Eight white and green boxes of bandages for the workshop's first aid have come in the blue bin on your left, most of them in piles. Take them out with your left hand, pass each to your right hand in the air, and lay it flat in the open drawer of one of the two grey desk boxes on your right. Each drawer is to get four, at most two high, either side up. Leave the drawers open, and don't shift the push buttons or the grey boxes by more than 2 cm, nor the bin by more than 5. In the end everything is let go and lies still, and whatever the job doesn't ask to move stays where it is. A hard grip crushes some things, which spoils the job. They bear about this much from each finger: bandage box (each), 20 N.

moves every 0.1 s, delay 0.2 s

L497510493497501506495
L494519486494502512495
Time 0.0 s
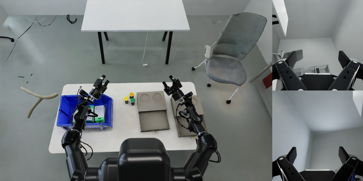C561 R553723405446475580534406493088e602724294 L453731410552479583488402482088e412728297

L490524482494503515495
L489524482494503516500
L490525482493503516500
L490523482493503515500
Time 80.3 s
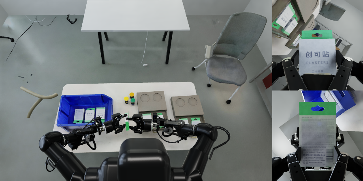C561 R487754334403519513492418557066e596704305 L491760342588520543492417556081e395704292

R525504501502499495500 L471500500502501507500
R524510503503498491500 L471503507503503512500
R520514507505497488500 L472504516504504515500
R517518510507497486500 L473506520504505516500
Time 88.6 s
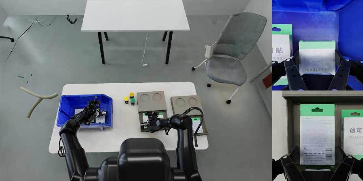C561 R529807350496595530400499491080e562692316 L431808369509595529599489506072e415704307

R498491499496504510500 L500464502500498496500
R498493499496504510500 L502465501499498496500
R497495497495504511500 L502463501499498495500
R498496498496504510500 L503465502500498495500
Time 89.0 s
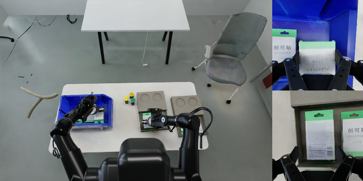C561 R528800350486595527401486495080e569686314 L431793370513595528598484509072e410693304

R498496499496504510500 L508467498498497492500
R497496499495504511500 L517467494497496488500
R499497500496504509500 L515473497498496489500
R498495499496504511500 L516479494497496489500
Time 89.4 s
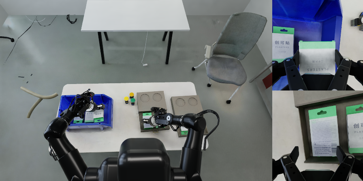C561 R526798349473594521404472502080e576687313 L434780368522594525596474513072e407687301

R495492497495505514500 L521481491496495486500
R495490497494506514500 L525482490496494484500
R494488497494506514500 L525486490496494485500
R493486496494506515500 L525489489496495485500
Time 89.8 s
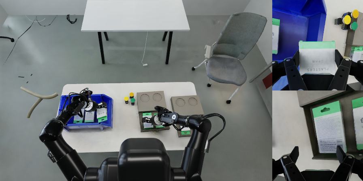C561 R524795348458589516411456510080e583688311 L442771365538590523588458521072e404684298

R494485496494506515500 L526492488495495485500
R493484495494505515500 L526494488495494485500
R492483495494505515500 L527494488495494485500
R492482494494506515500 L527495487495494484500
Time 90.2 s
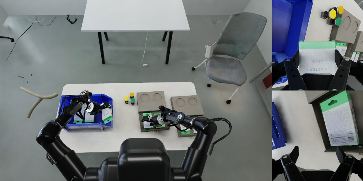C561 R521789346441580512423440521080e590690309 L453767361554581522575442530072e401685296

R492481494494506515500 L527496488496495484500
R490480492493505515500 L526498487495495485500
R489480492493505514500 L527497487495494485500
R489479491494505514500 L527497487495494484500
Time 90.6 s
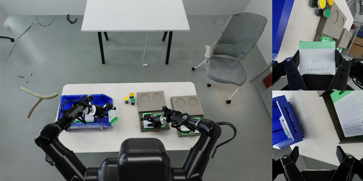C561 R517781344426567511439427532080e595692306 L464766357569569522558429540072e399688295

R489478490494505515500 L527497487495495484500
R489478490494505515500 L527497487495495485500
R489478491494505515500 L528497486495495485500
R489477490493505515507 L529497486495495484500e498520499
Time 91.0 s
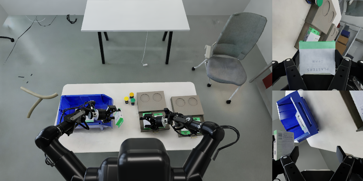C561 R513772341415551511458420543080e599694303 L475764352581553525538421548072e398692294

R489477490493505515507 L528498486494495484500e499522500
R493486493496503509505 L517499491496497491500
R494488494497502508500 L515500492497497492500
R493485495496503509500 L518496494497496490500
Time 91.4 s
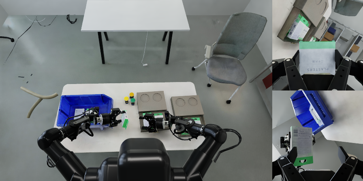C561 R508764337407534514477418553086e602696301 L485763347588538528517418555072e397699294

R492486493496503509500 L519499489496498490500
R495492495498501505500 L511499494498499494500
R496493496498501504500 L509499495498499496500
R496491497498501505500 L510497496499498495500
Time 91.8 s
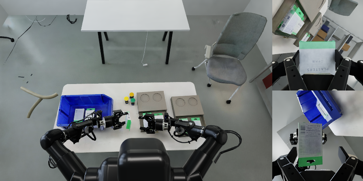C561 R506758336404525516489419557087e603697300 L491762345591528531506419558072e398703294

R496492496498501505500e505508495 L511498496499498495500
R497494496498501504500e506508494 L509500496498499495500
R497494496498502504500 L509498496498499495500
R497494497498502504500 L508498497499499496500
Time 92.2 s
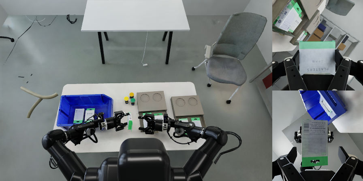C561 R504755335403519517494420559087e604699299 L494762344592523533499420560072e398706295

R497493497498501504500 L508498497499499496500
R498496497 L506499497499499497500
R499498498 L503500498
hold
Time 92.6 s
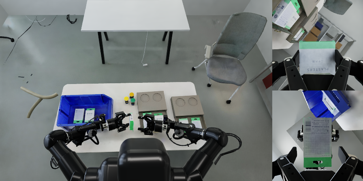C561 R504753334403515519500421562087e605700298 L497761343592519534494421561072e399708295

L501499500
L501498500
L502498500
hold
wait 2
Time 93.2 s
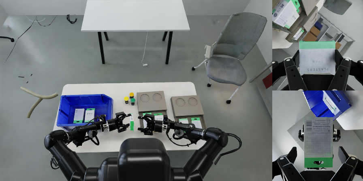C561 R503753334403515519500421562087e605701298 L497761342592518534493421561072e399709295

hold
R492502500500501501500
R486503501500502502500
R486502499
R488502500
R489501502e498510501
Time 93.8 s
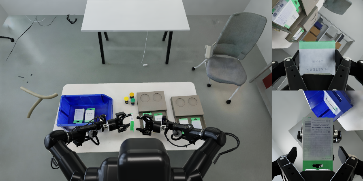C561 R501754334403513520502421561087e604703299 L498761342592518534493421561072e399709295

R491501502e499511500
R493502503
R493502502
R493502502500501500495
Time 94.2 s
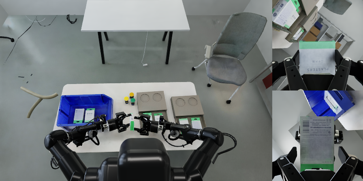C561 R497754334403513520502421562087e603705300 L498761342592518534493421561072e399709295

R493501502500501500495
R494500502500500501495
R496500501500500501495
R499501501501500500495
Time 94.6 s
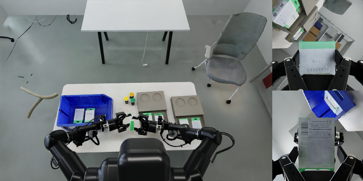C561 R494755335403513521503421562082e601707301 L498761342592518534493421561072e399709295

R500501501501500500495
R500500501500500500495
R499500501500500500495
R499500500500500500495
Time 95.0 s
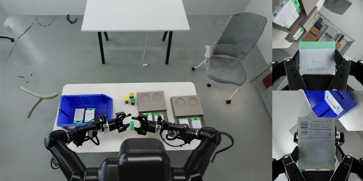C561 R494755335403512521503421561076e601707301 L498761342592518534493421561072e399709295

R499500500500500500495
R500500500500500500495
R500500500500500500495
R500500500500500500495
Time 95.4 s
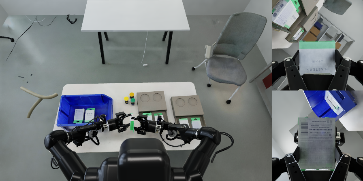C561 R494755335403512521503421561071e601707301 L497761342592518534493421561072e399709295

R500500500500500500495
R500500500500500499495
R500501500500500499495
R500501499500500500495
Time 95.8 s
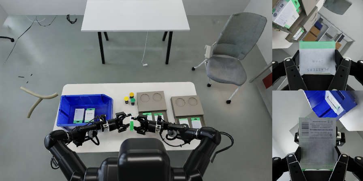C561 R494755335403512521503421561067e601707301 L497761342592518534493421561072e399709295

R501501499500500500495
R501501500500500500507
hold
hold
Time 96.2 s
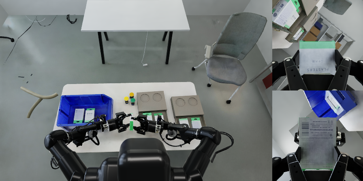C561 R493754335403512521503421561066e601707301 L497761342592518534493421561072e399709295

L499500500500500500516
L499500500500500500516
R509500498 L488499497500500501512
R517497497 L477498494
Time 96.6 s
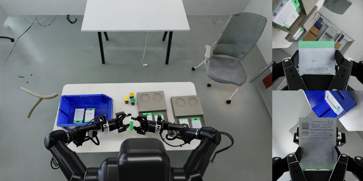C561 R494755335403512521503421561066e601707301 L498761342592518534493421561081e399708295

R521500499501499497500 L469501498502501506500
R521503501502499495500 L468503503503502510500
R520506505504498492500 L469503509503503512500
R518510507504497490500 L469505512504503514500
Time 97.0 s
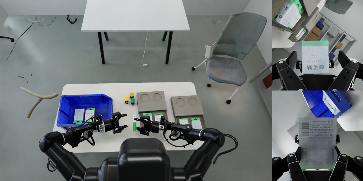C561 R500756334403515520500421561066e604705299 L490760340592522532498420560088e395704291

R516511510505496489500 L469506514505503514500
R516511510506496489500 L469505513505504514500
R516511510506496489500e502493498 L469505513504504514500
R515512510505496489500 L469505513505503514500
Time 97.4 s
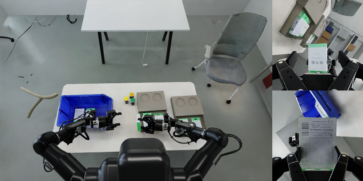C561 R507761336405528516485418556066e606701298 L478762344589537528516418556088e393698289

R515510511505497489500 L469505513505503515500
R515510510506497489500 L469505513504503515500
R515511510506496489500 L470504514505504514495
R515512510505496489500 L469505513505504514495
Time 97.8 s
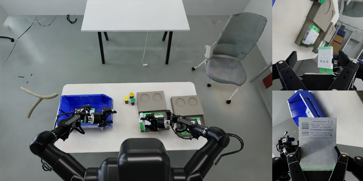C561 R513767339410542513469418549066e606698298 L467764348581552525535421550088e393693288

R514512510505496489500 L469505512504503514495
R514512509505496489500 L469505512504503514500
R514511509505496488500 L470505513504504514500
R514511509505496488500 L470505513504504514500
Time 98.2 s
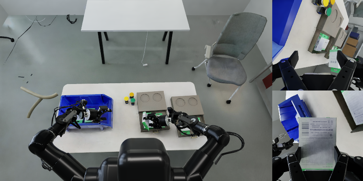C561 R520773342418555512453422541066e605696299 L456766352572566524553427542082e393689288

R513511510506496489500 L471504512505504514500
R513512510506496489500 L470505511505503514500
R513512509505495489500 L470505511504503514500
R513511509505495488500 L470505511504504514500
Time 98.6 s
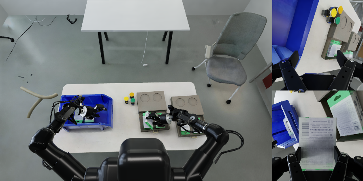C561 R526778346428568512438428532066e603694300 L444768356559577524569436534082e394687289

R514511509505496488500 L471505512504504514500
R513511509506496488500 L472506512504504514500
R514512509506495488500 L472508511504504514500
R513512508505495488500 L472509510504504514500
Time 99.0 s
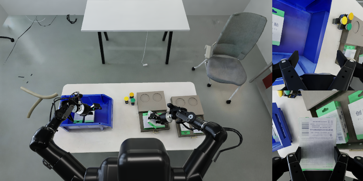C561 R533784349440579513425438523066e601692302 L432769361544586526582450526082e395686290

R513511509505495487500 L472511510504504514500
R512511509506495487500 L473512511504504514500
R512510508506495488500 L475516510504503514500
R512510506505495488500 L476518509504503513500
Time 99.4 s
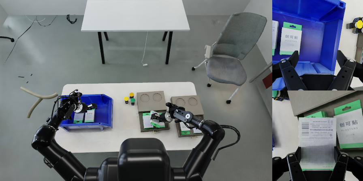C561 R539790352454588516413452513066e598691304 L421773365528592528592466518082e397686292

R511510506505495488500 L479522506503504513500
R509509506505495487500 L481524506503503512500
R509509504505495487500 L486527504502503510500
R508508504505494488500e492502505 L488529502502502509500
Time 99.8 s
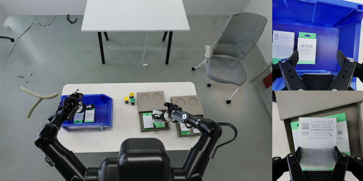C561 R546795356470593521405468505066e594691306 L412780369512594533598483511082e399688294

R507507503504495489500 L492528500501502507500
R503505502504496491500 L495525498500502505500
R501504500503496493500 L497520499500501504500
R500501500502498496500 L497512499
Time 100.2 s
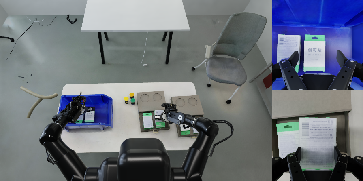C561 R550798358485595526401485497066e591691308 L409790370503594535600494507082e401693297

R500500501501498497500 L497510499500500502500
R500500501501498496500 L496510500501500502500
R501501501502498496500 L497511499
R500500502502498497500 L497510499500500502500
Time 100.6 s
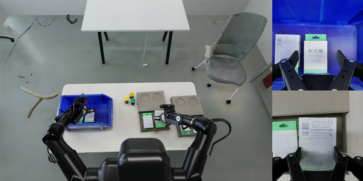C561 R552799358491596528400492494066e589691309 L409794370501594535600497507082e402695299

R500501500501498497500e489494504 L497509499
R499500501502498497500e488493505 L497509499500500503500
R499500501502498497500 L496509500
L497506500
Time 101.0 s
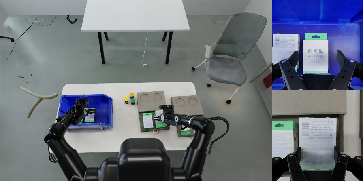C561 R553800358495595530400498492066e587690310 L409798370500593536600498506082e403697299

L497503499
R498499500 L497501500
R498499500 L497501499
L497501499
